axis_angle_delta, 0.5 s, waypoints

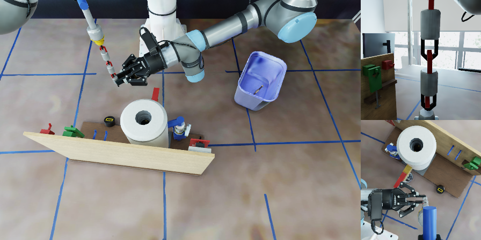R 425 -160 553, 1 1 -100, 39 -92 -1, 17. L 423 -150 250, 36 -91 -21, -93 -36 -2, 19. Camera 849 21 817, -42 6 -91, 5 100 4

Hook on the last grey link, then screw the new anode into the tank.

right position: 0.0 0.0 0.0; gripper: 0.0
left position: -0.2 0.0 -0.3; rotation: 0.67 0.16 0.72 0.2; gripper: 0.5
